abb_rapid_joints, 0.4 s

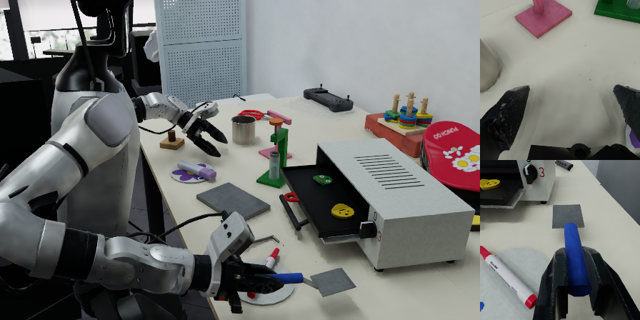R joints 47 -44 -12 -29 48 -6 -2, 205 -302 72, 95 -6 -31, -6 -100 0, 15. L joints -5 52 15 8 -21 26 -53, 305 293 32, 69 -43 -58, -53 -84 -1, 83. Camera -17 -776 510, 30 85 -42, 94 -33 0
T_ROB_R: MoveAbsJ [47.3,-43.9,-12.3,-29.5,47.7,-6.2,-2.4], vmax, fine, tool0;
T_ROB_R: g_MoveTo 14.9;
T_ROB_L: MoveAbsJ [-5.3,52.0,14.5,8.4,-20.7,26.2,-53.2], vmax, fine, tool0;
T_ROB_L: g_MoveTo 82.6;

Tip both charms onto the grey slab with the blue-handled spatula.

T_ROB_R: MoveAbsJ [43.3,-43.7,-8.8,-30.9,39.3,-12.8,3.9], vmax, fine, tool0;
T_ROB_R: g_MoveTo 0.0;
